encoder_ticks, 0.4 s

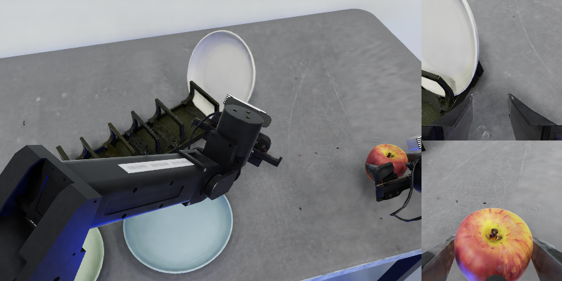R joints -40 65 20 1 -37 -29, 277 -397 75, 81 9 -58, 11 -99 -1, 70. L joints -53 130 89 11 -22 5, 417 -156 83, 77 -43 -48, -58 -77 -24, 34. Camera -35 19 617, 63 -15 -76, -24 -97 0
1598,2785,2277,2056,1633,1713,70,1444,3528,3065,2171,1798,2108,34

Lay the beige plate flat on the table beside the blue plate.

1598,2785,2277,2056,1633,1713,57,1474,3570,3130,2265,1847,2131,34
